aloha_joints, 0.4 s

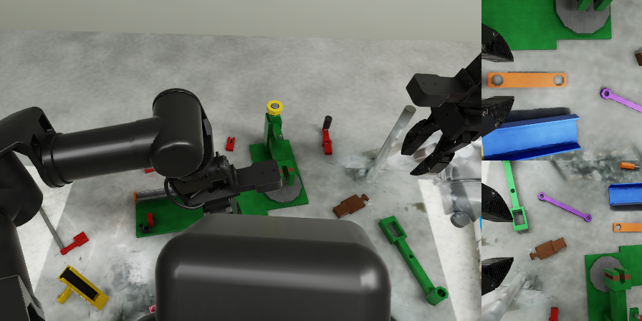R joints -91 -72 84 -106 -15 25 86, 441 -311 211, -4 25 -97, 99 16 0, 44. L joints -78 36 -80 -119 83 82 7, 349 39 72, 6 -26 -96, -98 -18 -2, 44. Camera -20 18 833, 59 2 -81, 4 -100 0
[-1.357, 0.630, -1.393, -2.072, 1.446, 1.426, 0.116, 0.42, -1.591, -1.251, 1.460, -1.855, -0.261, 0.443, 1.504, 0.42]

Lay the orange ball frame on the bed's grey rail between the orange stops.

[-1.450, 0.624, -1.534, -2.052, 1.427, 1.317, 0.049, 0.41, -1.591, -1.251, 1.460, -1.855, -0.261, 0.443, 1.504, 0.43]
